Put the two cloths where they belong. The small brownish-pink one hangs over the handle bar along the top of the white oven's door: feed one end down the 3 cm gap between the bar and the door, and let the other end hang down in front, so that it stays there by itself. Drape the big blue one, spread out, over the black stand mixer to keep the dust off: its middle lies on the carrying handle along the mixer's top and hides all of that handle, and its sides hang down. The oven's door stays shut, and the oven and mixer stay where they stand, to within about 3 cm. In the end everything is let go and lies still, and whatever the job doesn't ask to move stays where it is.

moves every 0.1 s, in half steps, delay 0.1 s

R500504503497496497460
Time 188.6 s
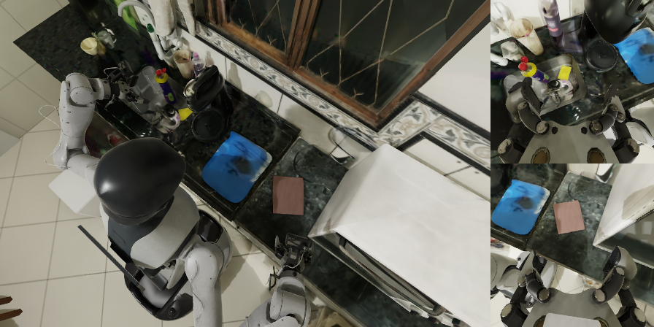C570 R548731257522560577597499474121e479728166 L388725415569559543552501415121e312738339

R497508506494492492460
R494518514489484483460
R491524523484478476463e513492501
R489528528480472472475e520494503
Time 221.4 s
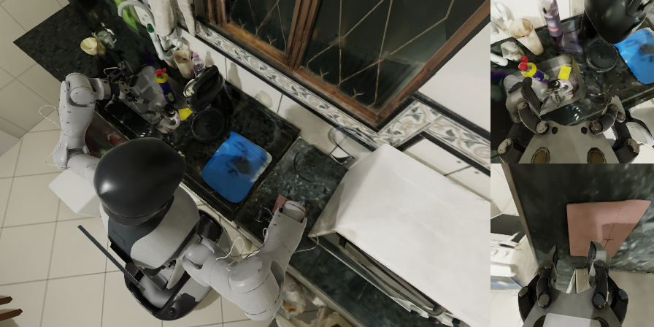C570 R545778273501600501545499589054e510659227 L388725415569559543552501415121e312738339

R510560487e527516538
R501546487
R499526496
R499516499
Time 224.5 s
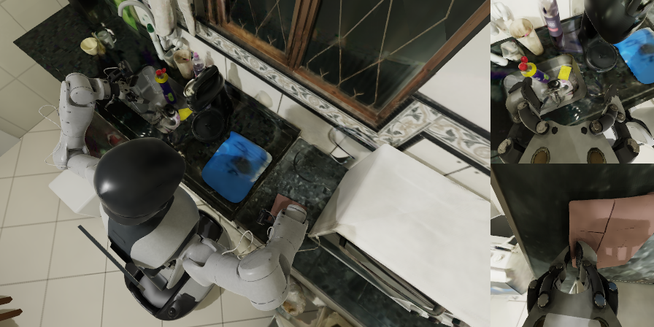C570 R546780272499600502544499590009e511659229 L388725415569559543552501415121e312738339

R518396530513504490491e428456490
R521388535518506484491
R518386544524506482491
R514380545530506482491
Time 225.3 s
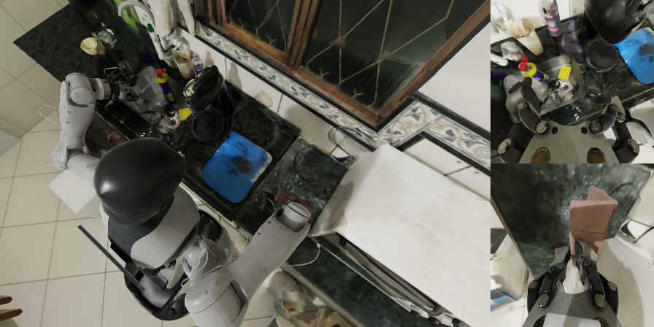C570 R550736288522590538546456577009e482650215 L388725415569559543552501415121e312738339

R511358523541504473491
R511358517541502473491
R511356511541498473491
R514356500541496476491
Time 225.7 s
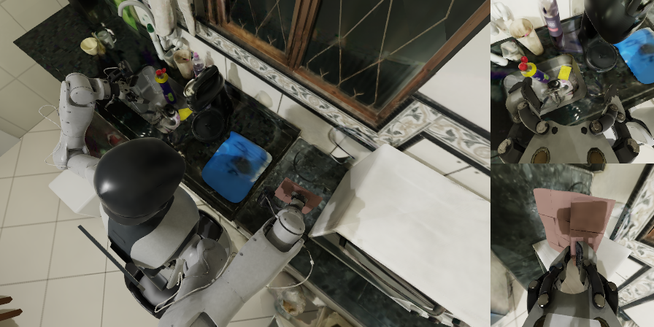C570 R552709292536571560537430561009e471654202 L388725415569559543552501415121e312738339

R520354492540494477491
R525358477537494480491
R528362469534492480491
R538370456531494483491e525544446
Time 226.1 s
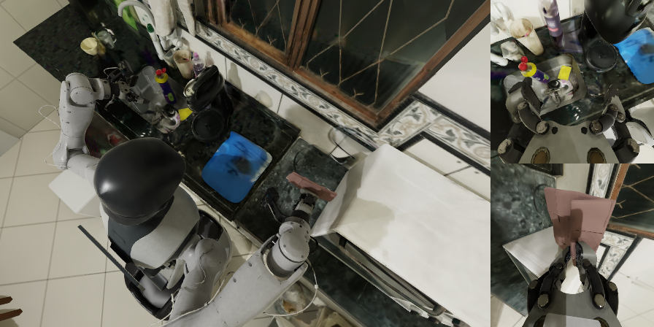C570 R556682290541549577523413543009e469660192 L388725415569559543552501415121e312738339

R547378445530496484491e535542453
R559398429524500487491
R569418417518504490491
R581440405514508494491
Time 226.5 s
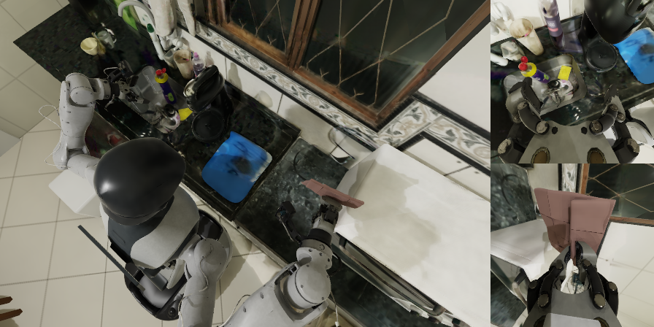C570 R567663277543533584515405529009e475667185 L388725415569559543552501415121e312738339

R586454400513512496491
R588468398508512497491
R586474400506512497491
R586484402504512499491
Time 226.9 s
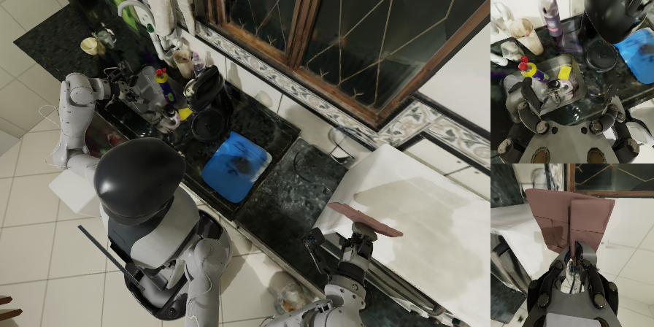C570 R583656258550527583514404523009e482669184 L388725415569559543552501415121e312738339

R581490405504510499491
R576496407503508500491
R572500408500508500491
R568502415500508500491
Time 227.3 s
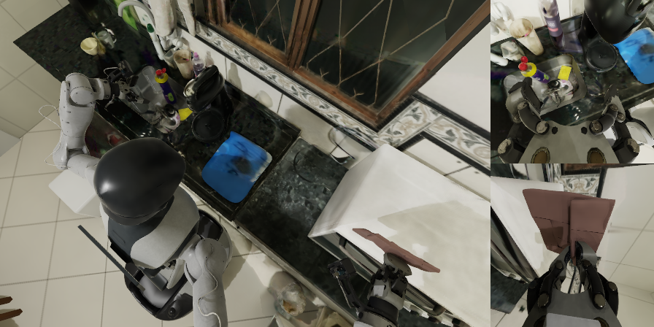C570 R598655240554525580514403521009e491671186 L388725415569559543552501415121e312738339

R564502422500508500491
R547502445500508500491
R533502462500506500491
R513500482
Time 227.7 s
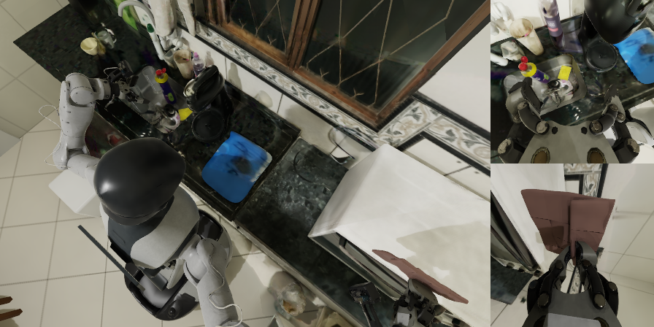C570 R607655229557526578516403520009e499671189 L388725415569559543552501415121e312738339

R507498490
R500496497
R500496497
R499496499
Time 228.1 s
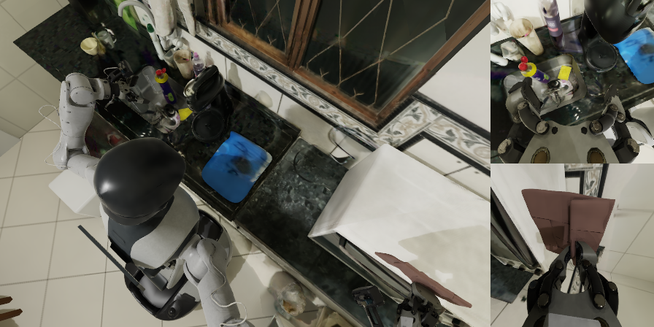C570 R608655228557526578516403520009e500672190 L388725415569559543552501415121e312738339

R499496499
R499496499
R500496497
hold
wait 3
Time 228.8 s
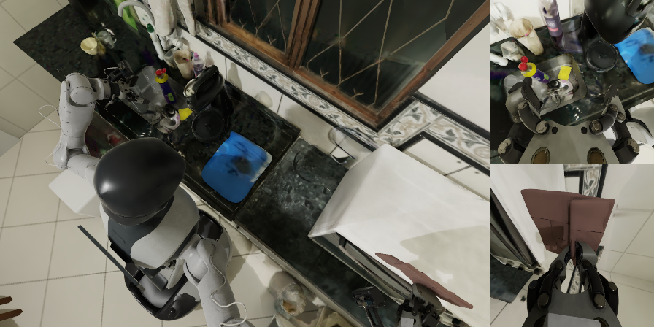C570 R608655228557525578515403520009e500672189 L388725415569559543552501415121e312738339

R494512494
R490526490
R484546482
R480558477
R486560483
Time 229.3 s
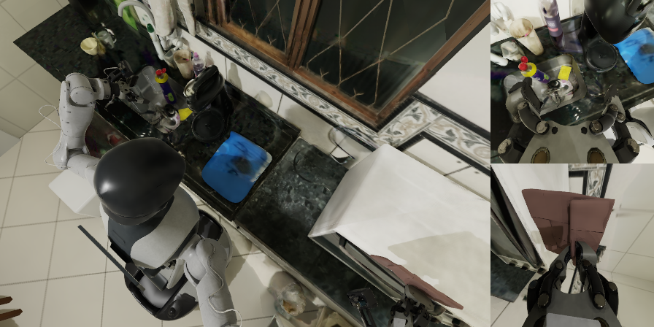C570 R606663225557526578515403521009e496675185 L388725415569559543552501415121e312738339

R492556492
R496558499
R497558500
R499562501
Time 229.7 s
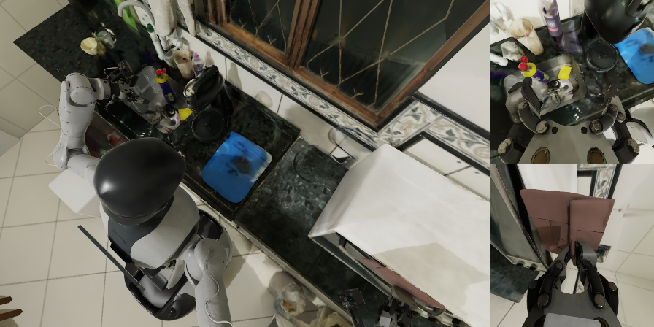C570 R605674224557525578515403521009e492679180 L388725415569559543552501415121e312738339

R500566503
R500574503
R500578503
R494576494
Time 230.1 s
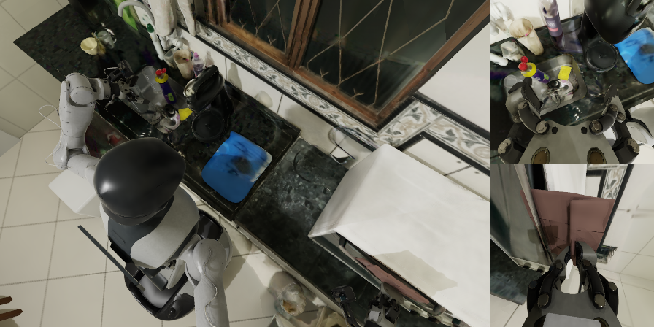C570 R605688224558525578515403521009e490684176 L388725415569559543552501415121e312738339

R486574486
R479568473
R475564463
R480564469
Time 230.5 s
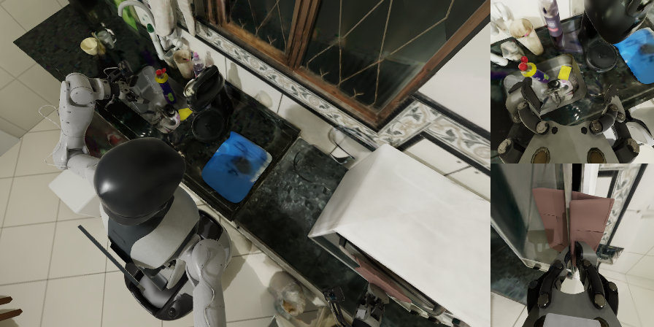C570 R602702220557525578515403521009e487688173 L388725415569559543552501415121e312738339

R486568480
R493556493
R499542499
R501522501
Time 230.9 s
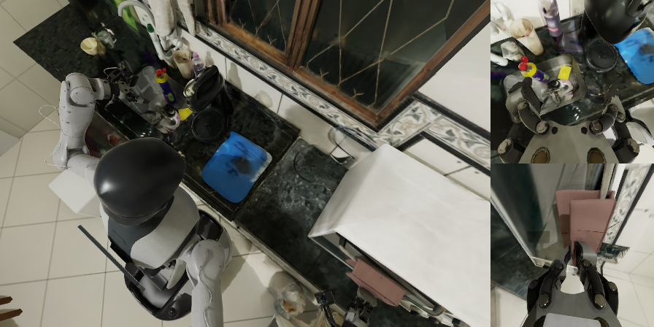C570 R600712218557525578515403520009e484691171 L388725415569559543552501415121e312738339

R500512503
hold
hold
hold
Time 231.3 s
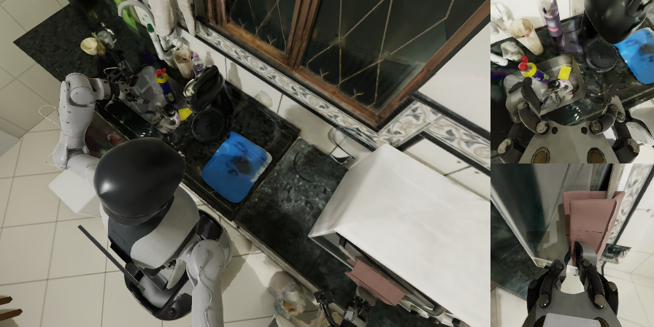C570 R600713218557525578515403520009e484691171 L388725415569559543552501415121e312738339

hold
hold
hold
R500500500500500500532
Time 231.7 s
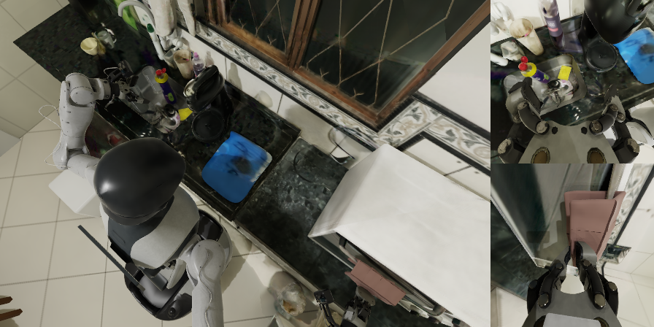C570 R600713218557525578515403520009e484691171 L388725415569559543552501415121e312738339

R500500500500500500532
R500500500500500500526
R500500500500500500508
hold
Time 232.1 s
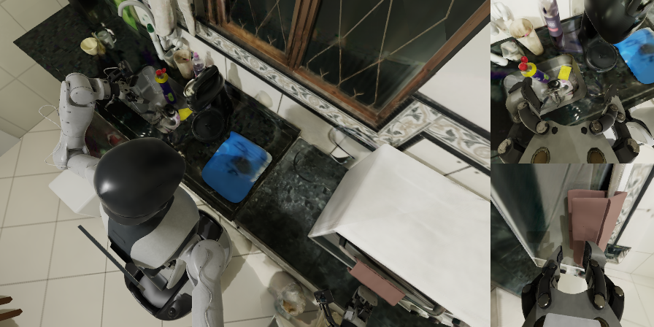C570 R600713218557525578515403520039e484691171 L388725415569559543552501415121e312738339

hold
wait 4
R494498492
R489498486
R477496469
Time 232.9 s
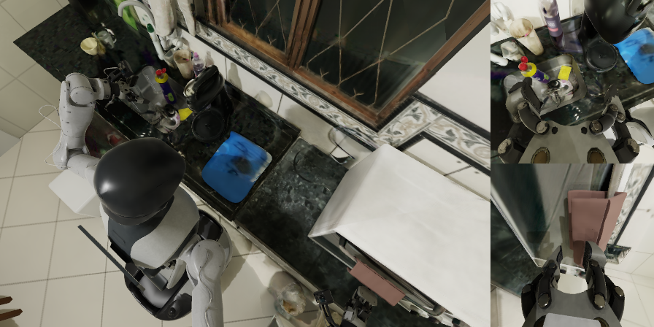C570 R599713217557525578516403520039e483691171 L388725415569559543552501415121e312738339

R469494455
R466494446
R468492445
R475494458
